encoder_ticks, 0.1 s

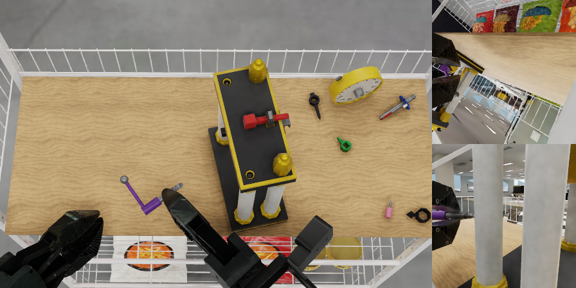R joints -7 -13 41 -87 -103 4 -5, 511 99 81, 72 67 -19, -12 -15 -98, 7. L joints -70 64 -128 -93 -176 17 -37, 478 205 75, 73 -64 -25, 48 21 85, 12. Camera 238 30 1025, 35 0 -94, 1 -100 0
1963,1898,2513,1059,875,2095,1995,7,1251,2775,592,986,45,2239,1632,12

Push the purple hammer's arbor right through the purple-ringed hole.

1968,1926,2515,1098,799,2068,2038,1,1251,2775,592,986,45,2239,1632,13
